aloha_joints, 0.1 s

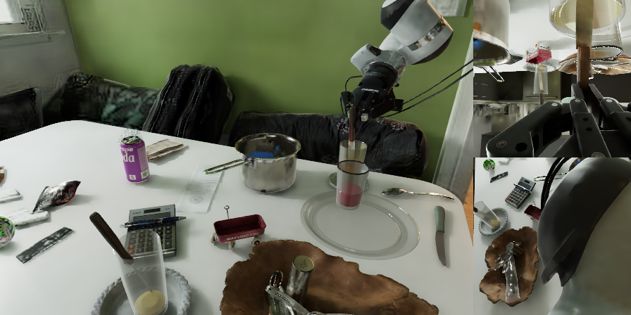R joints -52 55 36 -79 22 92 -129, 601 -94 180, -14 85 -50, -99 -16 0, 12. Camera 229 557 428, 71 -56 -43, -63 -78 -3
[-0.914, 0.959, 0.629, -1.374, 0.379, 1.608, -2.250, 0.13]

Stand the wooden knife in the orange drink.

[-0.881, 1.006, 0.618, -1.306, 0.350, 1.588, -2.249, 0.06]
